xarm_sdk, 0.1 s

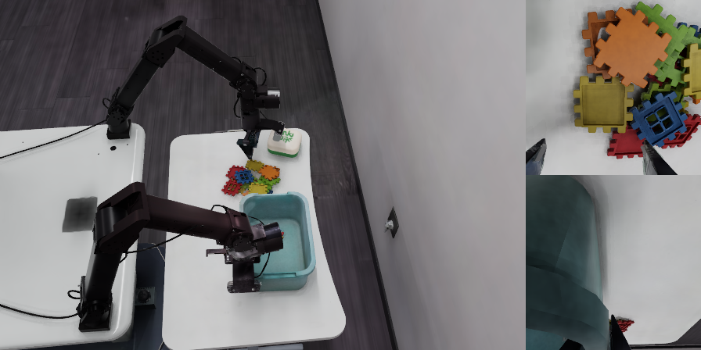R 352 -173 110, 1 39 -92, -100 5 1, 14. L 406 210 66, 2 -29 -96, -28 -92 27, 67. Camera 346 -768 1184, 6 62 -79, 100 -9 0
right.set_servo_cartesian([351.7, -172.8, 109.7, 179.5, 23.2, -92.9])
right.set_gripper_position(133)
left.set_servo_cartesian([406.2, 210.4, 65.6, 164.3, -6.0, -15.5])
left.set_gripper_position(651)

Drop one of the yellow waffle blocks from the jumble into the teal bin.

right.set_servo_cartesian([351.2, -174.0, 107.9, 179.4, 22.7, -93.1])
right.set_gripper_position(95)
left.set_servo_cartesian([405.5, 209.3, 63.3, 164.2, -5.7, -14.8])
left.set_gripper_position(661)
